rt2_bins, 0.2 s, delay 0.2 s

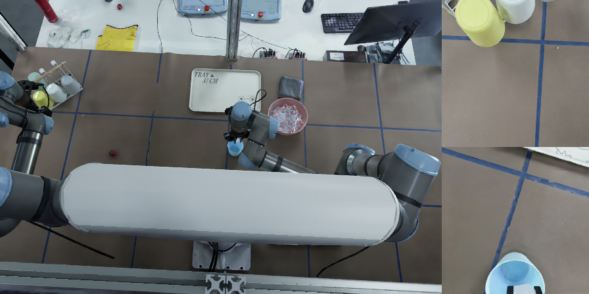R 445 -50 125, 0 0 -100, 29 -96 0, 24. L 457 840 230, -4 1 -100, 6 -100 -1, 88. Camera -173 14 1633, 36 1 -93, 4 -100 1

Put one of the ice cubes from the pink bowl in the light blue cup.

0 128 128 128 128 128 128 255 128 128 128 128 128 128 0
